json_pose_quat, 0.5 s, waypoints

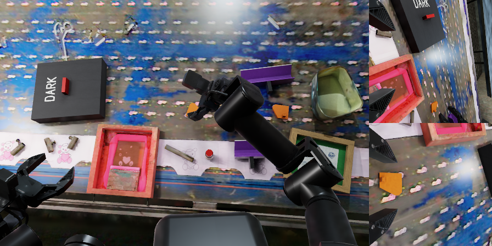R 509 53 70, 16 47 -87, 95 -32 0, 88. L 267 456 204, 76 -28 -59, -36 -93 -3, 103. Camera 153 -3 1015, 28 9 -95, 4 -100 -8
{"right": {"position": [0.509, 0.053, 0.070], "rotation": [0.150, -0.784, -0.565, -0.208], "gripper": 0.088}, "left": {"position": [0.267, 0.456, 0.204], "rotation": [0.070, 0.876, -0.172, 0.446], "gripper": 0.103}}

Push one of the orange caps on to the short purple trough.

{"right": {"position": [0.512, 0.074, 0.009], "rotation": [0.149, -0.784, -0.565, -0.209]}}
